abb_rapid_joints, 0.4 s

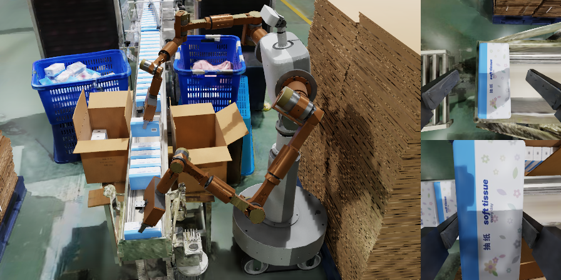R joints 15 91 3 -50 77 82 69, 601 -7 493, 31 -7 -95, -3 -100 7, 55. L joints 46 68 -95 -94 -25 96 -17, 601 572 433, 50 -4 -87, 1 -100 5, 84. Camera 458 1622 1490, -9 -82 -56, -99 10 0
T_ROB_R: MoveAbsJ [15.1,90.5,2.7,-50.0,76.6,81.9,68.6], vmax, fine, tool0;
T_ROB_R: g_MoveTo 54.6;
T_ROB_L: MoveAbsJ [45.9,68.1,-94.8,-93.8,-25.1,95.9,-16.9], vmax, fine, tool0;
T_ROB_L: g_MoveTo 83.6;

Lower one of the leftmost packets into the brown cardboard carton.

T_ROB_R: MoveAbsJ [16.7,90.0,3.6,-50.1,77.6,83.2,68.0], vmax, fine, tool0;
T_ROB_R: g_MoveTo 13.7;
